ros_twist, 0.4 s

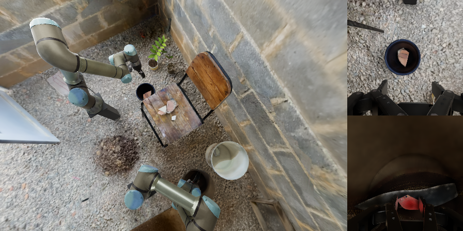R 335 -671 56, 5 -4 -100, 97 26 4, 44. L 464 429 419, -3 -7 -100, -9 99 -7, 86. Camera 387 -241 1620, 10 16 -98, 84 -54 -1

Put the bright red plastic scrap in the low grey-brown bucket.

right_twist: {linear: {x: 0.000, y: 0.000, z: -0.001}, angular: {x: 0.00, y: 0.01, z: 0.00}}
right_gripper: {position: 0.061}
left_twist: {linear: {x: 0.000, y: 0.000, z: 0.000}, angular: {x: 0.00, y: 0.00, z: 0.00}}
left_gripper: {position: 0.087}
